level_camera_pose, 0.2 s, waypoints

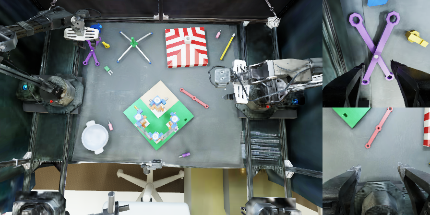R 243 724 205, -33 95 2, 2 -1 100, 57. L -361 882 467, 1 100 0, 100 -1 -3, 43. Camera 935, 0 98 18, 100 0 0
R561681301467595502502499600057 L410721367501600500600499497043

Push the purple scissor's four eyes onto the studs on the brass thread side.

R561681301468595502502499600057 L409728367500600501600500497044
